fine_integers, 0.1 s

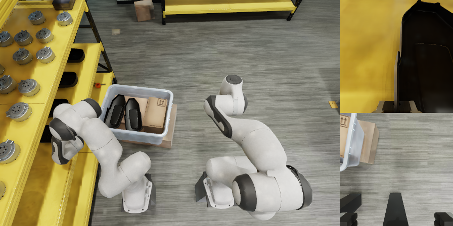R 325 -253 315, -1 -1 -100, -1 -100 2, 78. L 287 771 46, 9 53 -85, 100 -3 10, 4. Camera -196 50 1261, 49 -2 -87, -5 -100 -1
32485,-25342,31539,31265,-173,-137,7763,28730,77126,4640,-19413,-19437,-6529,446

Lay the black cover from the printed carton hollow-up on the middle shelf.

32481,-25341,31534,31266,-173,-140,7763,28421,77665,4272,-19295,-19485,-6749,0
